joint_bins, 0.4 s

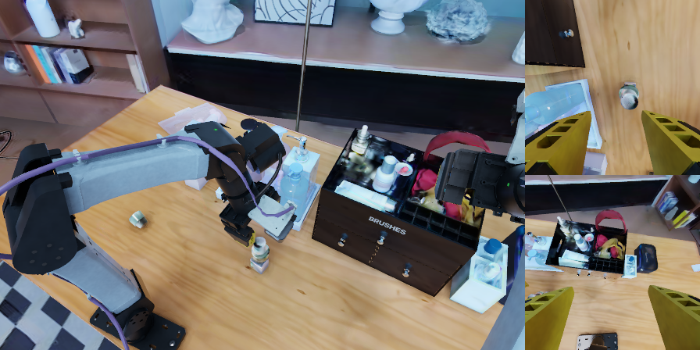R joints -12 73 110 -84 -6 -12, 260 -272 391, 70 -5 -71, 0 -100 7, 93. L joints -31 82 69 -62 9 72, 243 56 148, 14 -26 -95, -96 22 -20, 61. Camera -110 -101 705, 63 27 -72, 40 -92 0

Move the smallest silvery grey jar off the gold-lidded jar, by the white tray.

128 128 128 128 128 128 255 129 127 128 130 129 127 163
